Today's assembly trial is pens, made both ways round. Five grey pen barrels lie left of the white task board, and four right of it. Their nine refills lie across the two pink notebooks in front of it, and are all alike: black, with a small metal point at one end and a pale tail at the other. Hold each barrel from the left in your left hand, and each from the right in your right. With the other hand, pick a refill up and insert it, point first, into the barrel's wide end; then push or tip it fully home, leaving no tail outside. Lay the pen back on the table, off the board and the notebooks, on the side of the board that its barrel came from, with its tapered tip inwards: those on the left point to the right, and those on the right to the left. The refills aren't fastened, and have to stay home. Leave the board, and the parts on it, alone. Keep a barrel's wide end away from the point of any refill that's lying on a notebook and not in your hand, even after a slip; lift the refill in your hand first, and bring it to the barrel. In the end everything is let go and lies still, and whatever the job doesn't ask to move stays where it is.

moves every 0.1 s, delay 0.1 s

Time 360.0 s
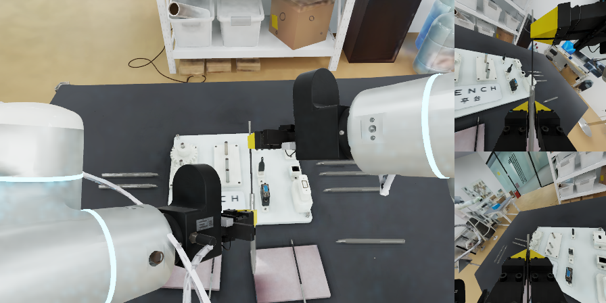C549 R510594337435559548576549543003e656531268 L511615315563559550577451460008e376519268

R500506493
R501512486
R501518478
R500520475
R500518476
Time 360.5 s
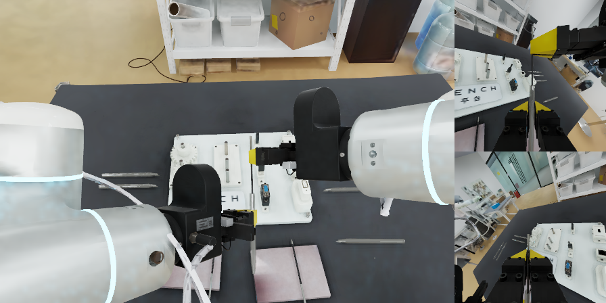C549 R510600331435559549576548543002e659534268 L511615315563559550577451460008e376519268

R500515480
R500508489
R500503495
hold
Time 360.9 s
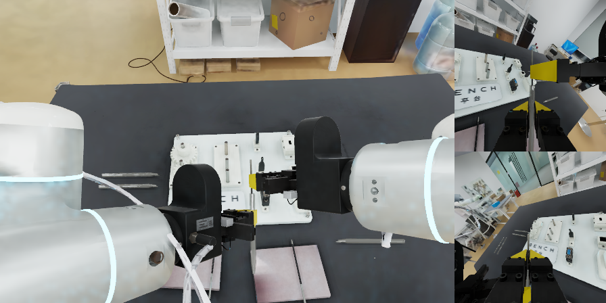C549 R510604325435559548576549543003e661538269 L511615315563559550577451460008e376519268

hold
hold
hold
R500500500500500500514
R500500500500500500512
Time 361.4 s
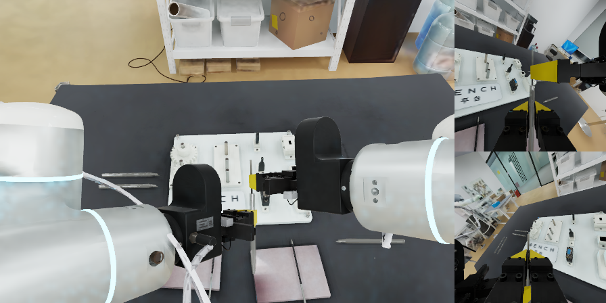C549 R510604325435559548576549543006e661538268 L511615315563559550577451460008e376519268

R506496496500501499508
R512493491
R520501481500501489500 L490500501499498500494
R525511475499503480500 L481501501498497501494
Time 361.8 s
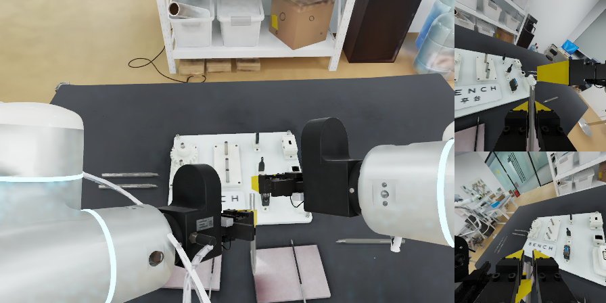C549 R515604324439563549579545541013e661532263 L511614315563559550577450460008e375518266

R522523465499490474500 L461504506489485504494
R517531459499476472500e483463482 L444508511481472506494
R515530471498471479500e486476491 L439508512476465506494
R509522475497468486500 L441507512473462505494
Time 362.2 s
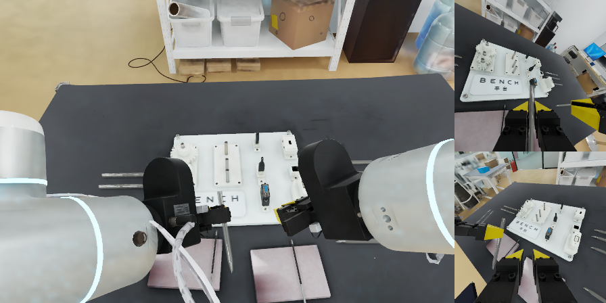C549 R522614312453582534575516564013e656517256 L493617318542575551587451502008e370513257

R508517484498469489500 L442506514474460503494
R505513485499469490500 L442505516475459502494
R501509485500466491500 L441504518477460501494
R498505485500463491500 L440503522479460501494
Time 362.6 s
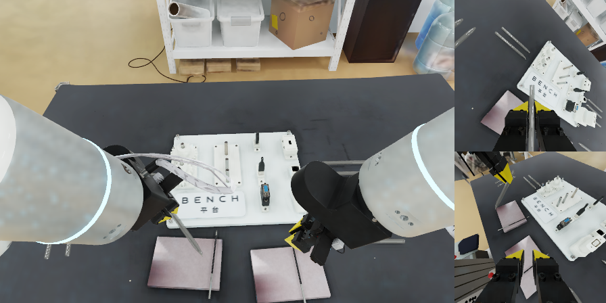C549 R528623307457590510538508592013e651513255 L471621322513594533568467566008e367508246

R496502487502457491500 L437505523481459501494
R495499492504452491500e495509517 L437505524482459500494
R496501495504451492500 L443515522485464500494
R496502497505451493500 L448525521487468500494
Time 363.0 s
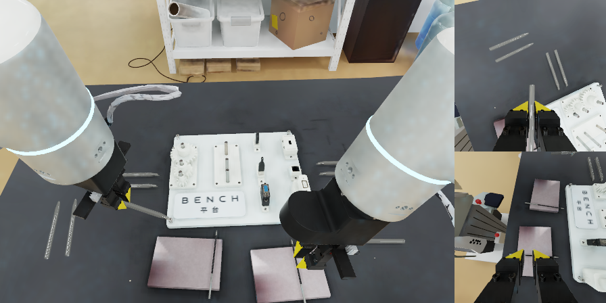C549 R531627301474596488470504595013e648513259 L449624330501599510521490597008e366509245

R498505497507452493500 L463545512490479500494
R499506495508451493500 L475557508494487500494
R500509493509450494500 L486552500496494500494
R499510493510451496500 L491540497497497500494
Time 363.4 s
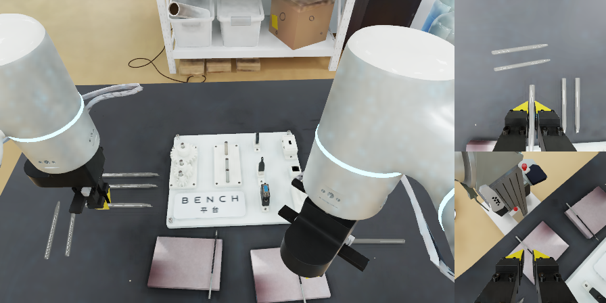C549 R532630300494599488413501550013e644516266 L439641333500600501500499600008e366513252

R502513491509457497500 L495523499
R504515489508462498500 L496514500
R504515491505475500500 L497506501
R505516493502487500500 L497503501
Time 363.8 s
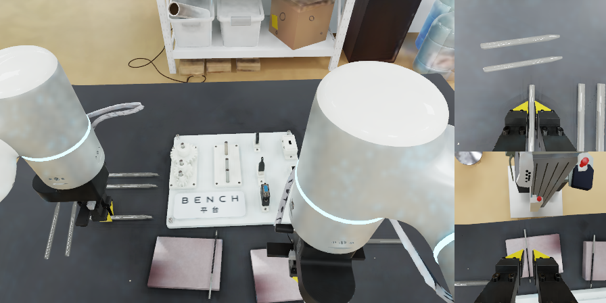C549 R532634297500600500400500498013e643517268 L439647332501600500498500600008e366516256

R504511497500495499500 L497502501
R502506498 L497502501
L497501501
hold
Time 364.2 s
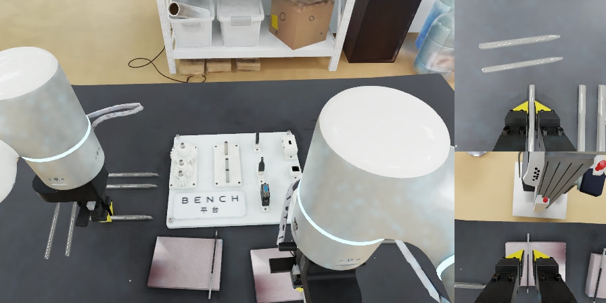C549 R533637296500600500400500493013e643518269 L438647333501600500498500600008e366516256

hold
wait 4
L500500500500500500517
L500500500500500500517
L500492500500504500512
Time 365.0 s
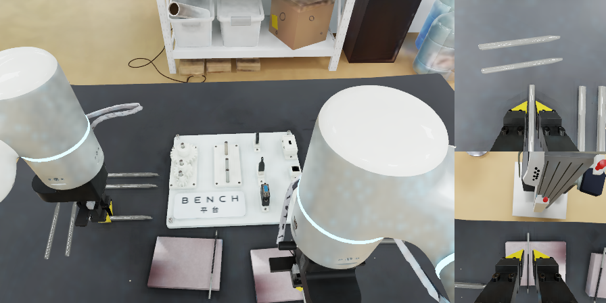C549 R533637297500600500400500493013e643518269 L438647333500600500498500600022e366516255

L500484499500507500500
L500476500500523500500
L501473499501539500500
L500477499501545499500
